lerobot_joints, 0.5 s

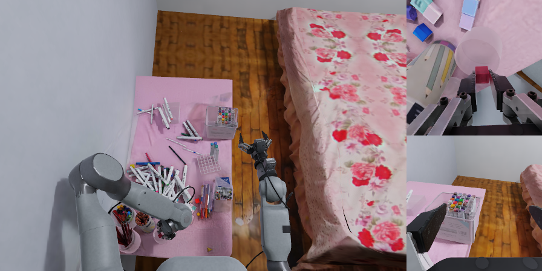R joints -57 80 32 97 7 -25 -10, 663 -217 283, 96 14 -26, 15 -99 1, 100. L joints -29 -73 114 -110 -144 33 -52, 248 188 76, -11 37 -92, -72 -67 -18, 16. Camera 77 -4 1336, 47 0 -88, 1 -100 0
{"right_j1.pos": -56.7, "right_j2.pos": 80.4, "right_j3.pos": 31.6, "right_j4.pos": 97.0, "right_j5.pos": 6.9, "right_j6.pos": -24.6, "right_j7.pos": -10.3, "right_grip.pos": 100, "left_j1.pos": -29.4, "left_j2.pos": -72.8, "left_j3.pos": 113.9, "left_j4.pos": -110.2, "left_j5.pos": -144.0, "left_j6.pos": 32.6, "left_j7.pos": -52.4, "left_grip.pos": 16}

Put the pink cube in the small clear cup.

{"right_j1.pos": -56.7, "right_j2.pos": 80.4, "right_j3.pos": 31.6, "right_j4.pos": 97.0, "right_j5.pos": 6.9, "right_j6.pos": -24.6, "right_j7.pos": -10.3, "right_grip.pos": 100, "left_j1.pos": -28.5, "left_j2.pos": -72.6, "left_j3.pos": 114.3, "left_j4.pos": -109.1, "left_j5.pos": -142.8, "left_j6.pos": 32.6, "left_j7.pos": -51.7, "left_grip.pos": 9}
